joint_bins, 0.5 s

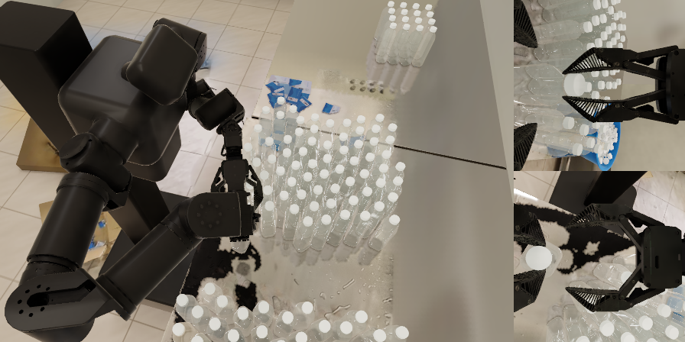R joints 66 -105 -73 -143 -39 40 64, 283 -159 301, -14 36 -92, 94 34 -1, 29. L joints 9 18 -39 -150 -8 56 -35, 273 -134 271, 32 -88 -34, -94 -34 0, 86. Camera 431 -526 1148, -14 53 -84, 97 26 0

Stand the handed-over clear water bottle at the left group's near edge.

121 112 113 120 96 150 113 0 128 128 128 128 128 128 128 232
